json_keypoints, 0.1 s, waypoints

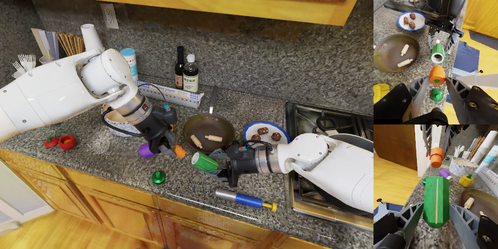R 478 -1 80, 6 86 -51, 99 2 14, 46. L 463 108 147, 1 -51 -86, -97 -20 10, 33. Camera 87 -15 668, 68 15 -72, 21 -98 0
{"right": {"points": [471.3, -103.7, 141.1, 445.6, -1.3, 75.2, 510.7, -0.3, 84.2]}, "left": {"points": [461.5, 169.4, 249.7, 437.3, 102.6, 149.5, 488.7, 113.0, 144.0]}}

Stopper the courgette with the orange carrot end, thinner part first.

{"right": {"points": [471.1, -103.6, 141.1, 468.4, -0.9, 78.1, 488.2, -0.7, 80.9]}, "left": {"points": [462.6, 162.3, 246.9, 455.1, 98.5, 145.0, 474.6, 102.5, 143.1]}}
